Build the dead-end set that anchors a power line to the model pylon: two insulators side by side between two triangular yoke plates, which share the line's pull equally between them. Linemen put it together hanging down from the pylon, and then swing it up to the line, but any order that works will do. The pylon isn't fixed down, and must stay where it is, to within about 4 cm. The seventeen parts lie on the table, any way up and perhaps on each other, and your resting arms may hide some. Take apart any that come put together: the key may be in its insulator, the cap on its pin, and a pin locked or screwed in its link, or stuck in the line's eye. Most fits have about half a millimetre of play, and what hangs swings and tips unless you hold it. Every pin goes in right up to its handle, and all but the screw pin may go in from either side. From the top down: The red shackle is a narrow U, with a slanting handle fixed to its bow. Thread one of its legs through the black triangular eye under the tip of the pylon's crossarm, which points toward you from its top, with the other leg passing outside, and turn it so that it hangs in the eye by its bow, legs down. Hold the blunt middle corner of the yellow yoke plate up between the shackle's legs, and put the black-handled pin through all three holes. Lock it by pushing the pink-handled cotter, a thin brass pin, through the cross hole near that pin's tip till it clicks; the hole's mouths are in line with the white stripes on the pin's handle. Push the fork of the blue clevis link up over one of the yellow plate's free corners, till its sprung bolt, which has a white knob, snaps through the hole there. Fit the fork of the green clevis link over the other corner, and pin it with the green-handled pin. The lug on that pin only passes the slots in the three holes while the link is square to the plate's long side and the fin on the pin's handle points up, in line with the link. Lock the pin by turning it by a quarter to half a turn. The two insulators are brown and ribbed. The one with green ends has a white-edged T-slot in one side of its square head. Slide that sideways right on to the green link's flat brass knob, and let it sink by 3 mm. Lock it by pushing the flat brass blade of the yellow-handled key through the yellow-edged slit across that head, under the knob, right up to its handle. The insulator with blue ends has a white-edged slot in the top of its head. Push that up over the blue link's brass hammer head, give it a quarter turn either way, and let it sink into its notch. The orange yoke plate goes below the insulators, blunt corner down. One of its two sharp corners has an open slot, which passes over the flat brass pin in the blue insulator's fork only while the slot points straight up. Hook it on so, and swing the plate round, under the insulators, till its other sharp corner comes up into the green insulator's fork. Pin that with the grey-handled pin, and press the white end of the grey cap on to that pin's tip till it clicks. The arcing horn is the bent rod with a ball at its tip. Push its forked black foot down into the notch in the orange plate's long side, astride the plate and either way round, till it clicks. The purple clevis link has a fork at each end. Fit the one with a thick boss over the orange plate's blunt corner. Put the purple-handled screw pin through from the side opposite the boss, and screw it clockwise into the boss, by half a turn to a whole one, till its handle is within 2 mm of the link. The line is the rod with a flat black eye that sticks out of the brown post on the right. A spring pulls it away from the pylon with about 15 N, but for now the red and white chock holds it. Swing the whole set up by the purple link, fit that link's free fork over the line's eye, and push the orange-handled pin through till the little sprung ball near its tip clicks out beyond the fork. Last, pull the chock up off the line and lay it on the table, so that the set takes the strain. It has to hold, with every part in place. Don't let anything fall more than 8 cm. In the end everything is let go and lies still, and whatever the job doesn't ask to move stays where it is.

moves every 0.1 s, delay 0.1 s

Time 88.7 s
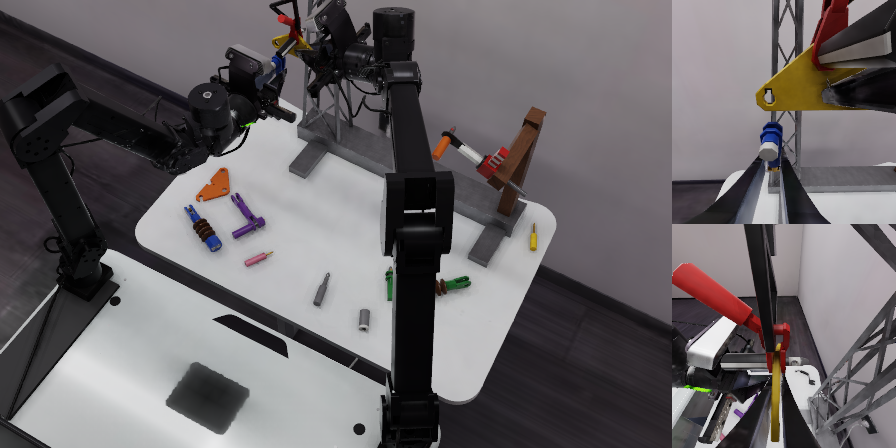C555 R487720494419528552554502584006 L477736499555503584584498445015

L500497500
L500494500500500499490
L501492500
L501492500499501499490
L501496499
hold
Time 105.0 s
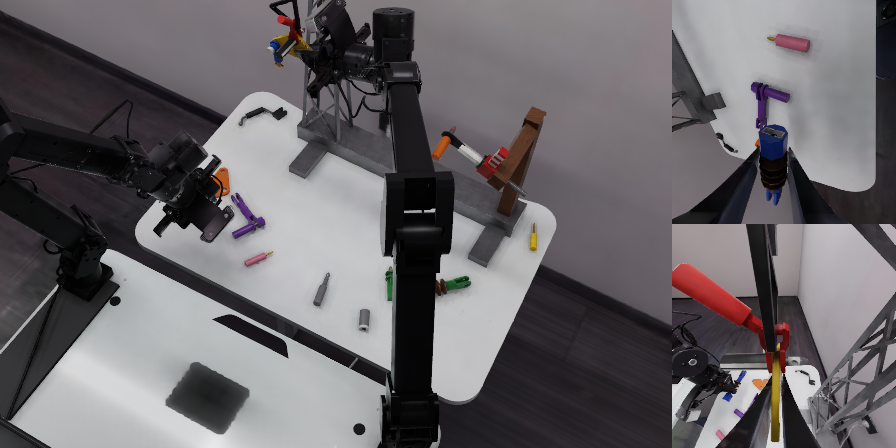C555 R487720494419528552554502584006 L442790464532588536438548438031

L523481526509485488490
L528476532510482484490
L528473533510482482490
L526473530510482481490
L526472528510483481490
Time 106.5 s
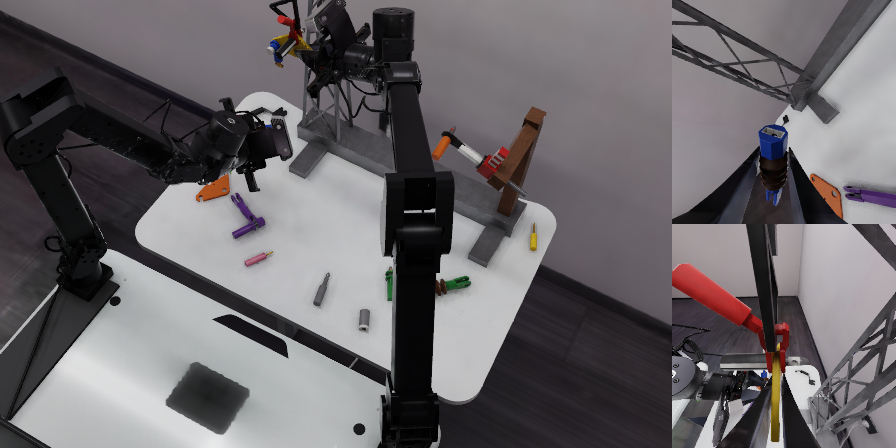C555 R487720494419528552554502584006 L467766492536544582533576444031

L513470512505487475490
L511471511505487474490
L510472510505488474490
L510473509505488474490
L509473508505489474490
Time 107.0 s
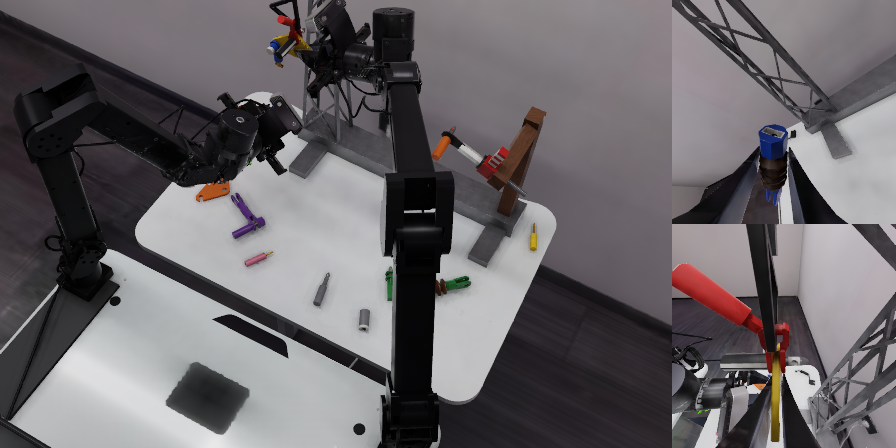C555 R487720494419528552554502584006 L472759496533529590564563456031

L508473507504489473490
L506475505504489473490
L505476504504490473490
L504477503503490473490
L503478503503491473490
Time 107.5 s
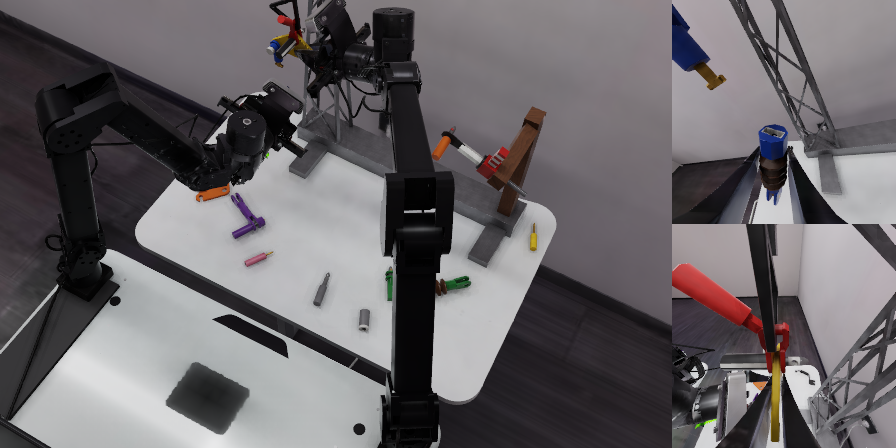C555 R487720494419528552554502584006 L475753498527517595585542468031

L503480502503491473490
L502481501503491473490
L501482500503492472490
L500483499503492472490
L500487499503495480490
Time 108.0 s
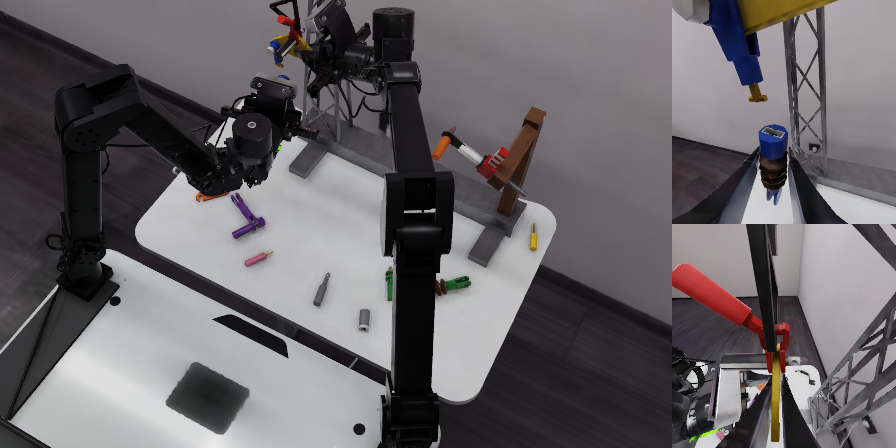C555 R487720494419528552554502584006 L476748499518506598598508482031

L500489499502498488490
L500491500501499494490
L501492500501499496490
L501492500501500496490
L501491499502500496490
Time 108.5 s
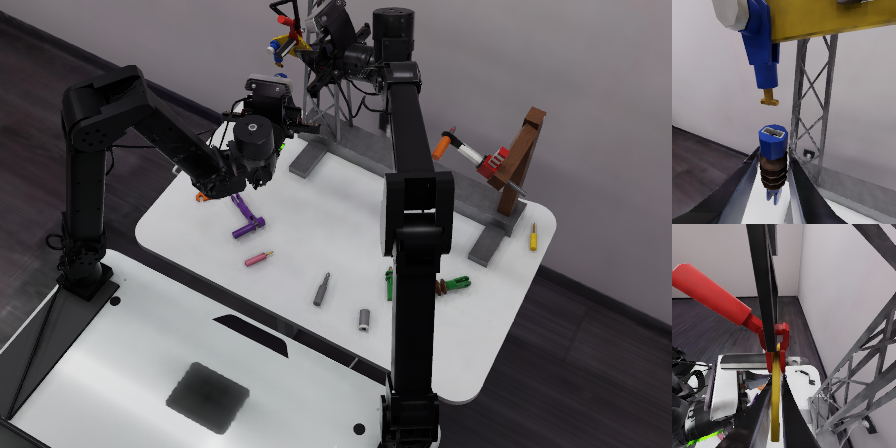C555 R487720494419528552554502584006 L476747499516504599599502484031

L500493499501500496490
L500495499
L500498500
hold
hold
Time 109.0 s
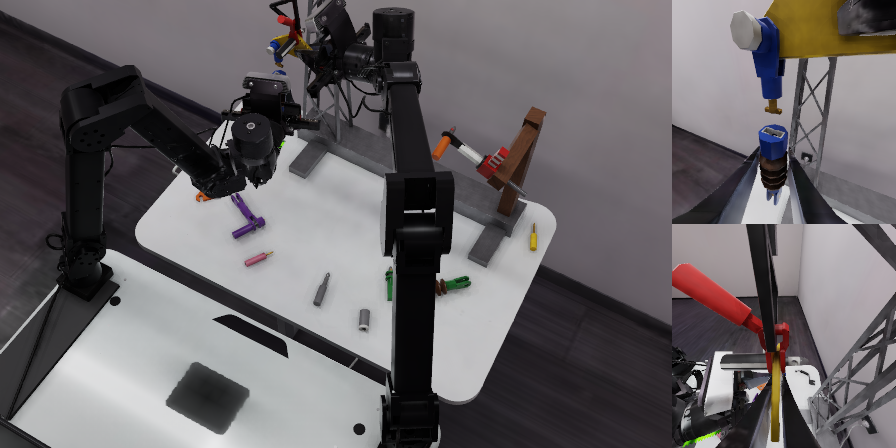C555 R487720494419528552554502584006 L476745499515503599599498485031

hold
L501496501500500499490
L502493503499500498490
L502491504499500497490
L501492504498500497490
L501496503
hold
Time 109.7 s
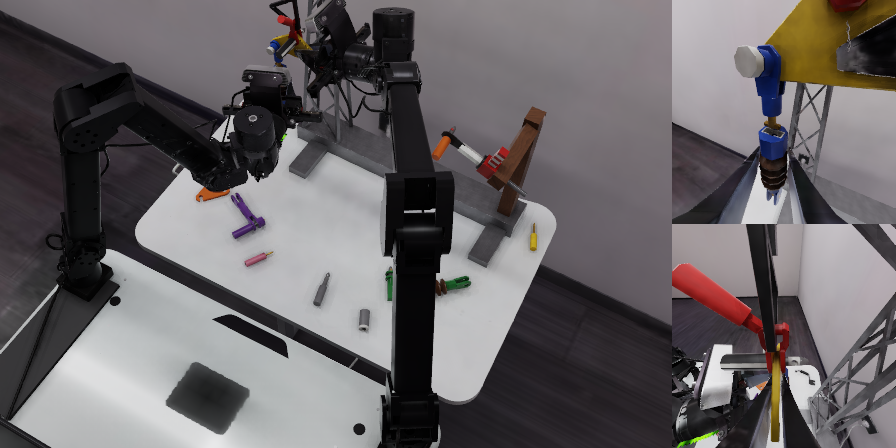C555 R487720494419528552554502584006 L476741500515503599599494485031

hold
hold
hold
hold
hold
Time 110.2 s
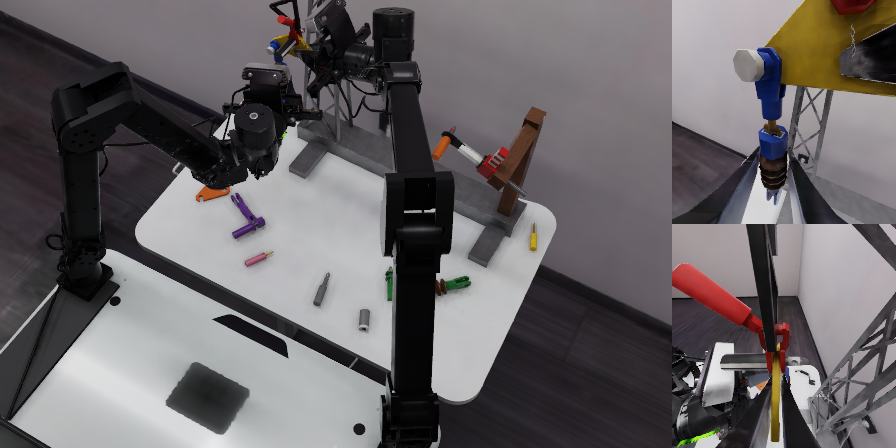C555 R487720494419528552554502584006 L477741500515504599599494485031

hold
L500500500
L500499499
L500498499
L499496500
L500496500
L500496500
L500495500
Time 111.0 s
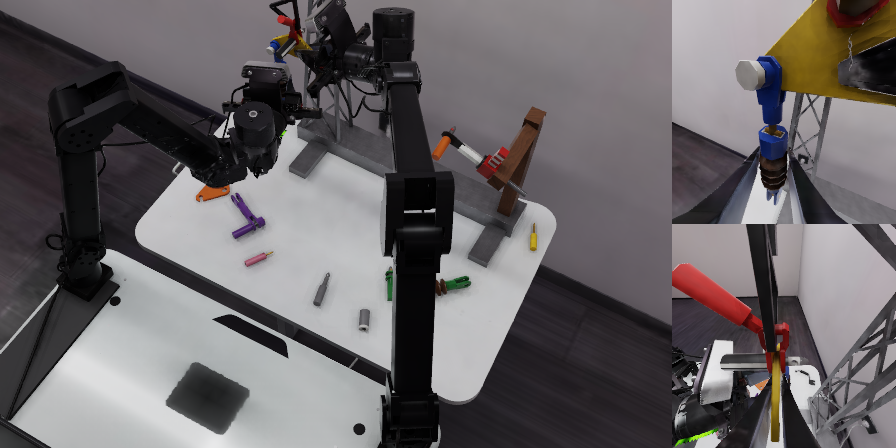C555 R487720494419528552554502584006 L477740500515504599599494485031

L500494499
L500493499
L500494500
L500496500
L500498499
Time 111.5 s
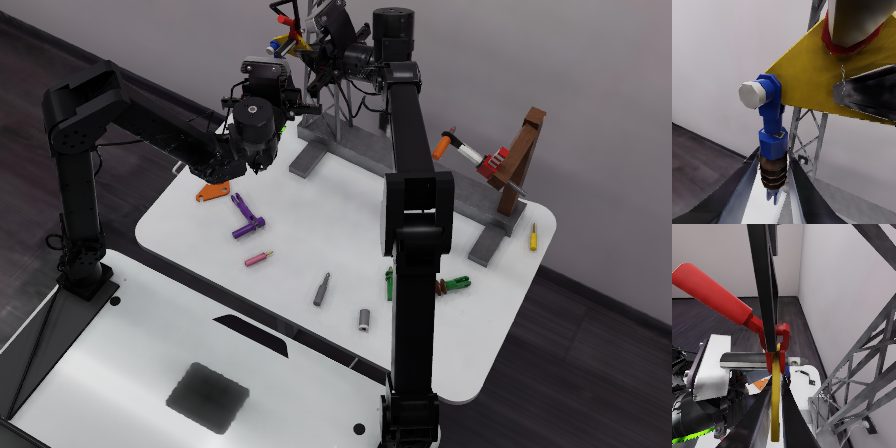C555 R486720494419528552554502584006 L476738500515504599599494485031

hold
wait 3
L501499500501508499490
L501499501502516499490
L502499501503522499490
L502500500503523500490
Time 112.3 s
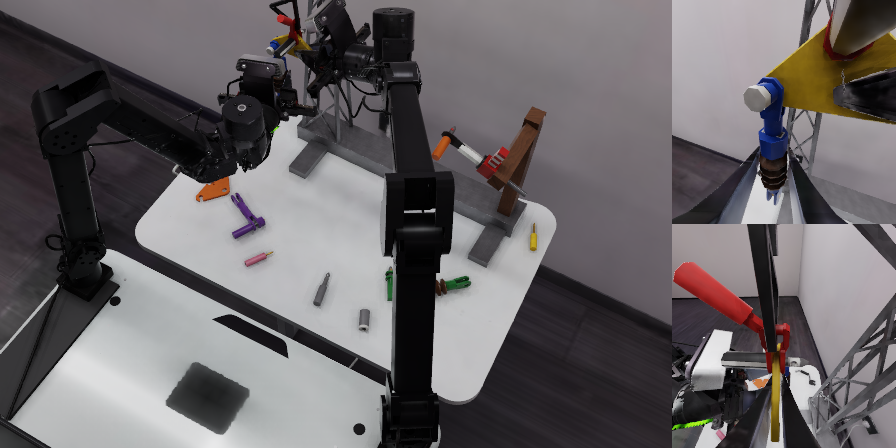C555 R486720493419528552554502584006 L476737500527503596596493473031

L504499499502523500490
L504499498502523501490
L503500498502523501490
L503500498502524501490
L503500497501524501490
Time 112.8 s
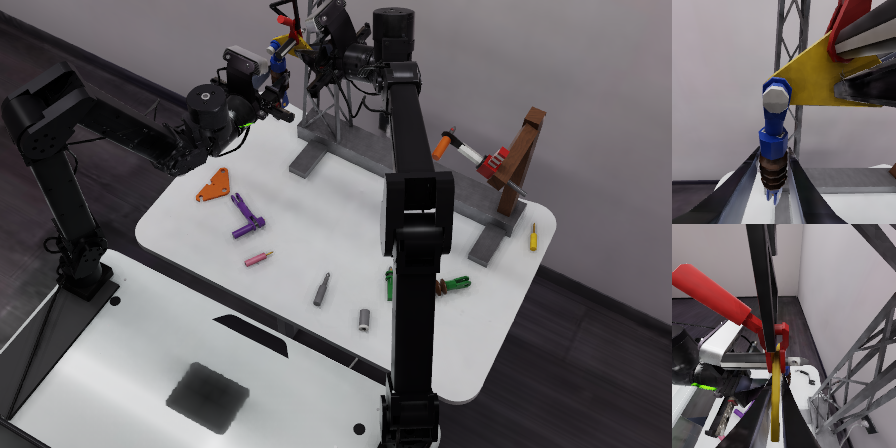C555 R487720494419528552554501584006 L477737500562501578578494438031

L503500497501523501490
L502501497502523501490
L502501497502523501490
L503500497502523501490
L503501496501523501490
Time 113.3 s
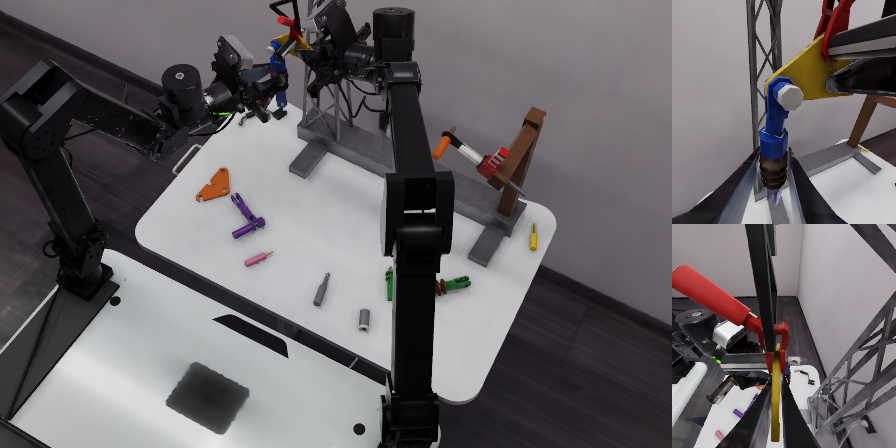C555 R487720494419528552554501584006 L478738499584502555555495417031

L503501496501524501490
L502501497501524501490
L501502497501523501490
L501502497501522501490
L501502497501522501490
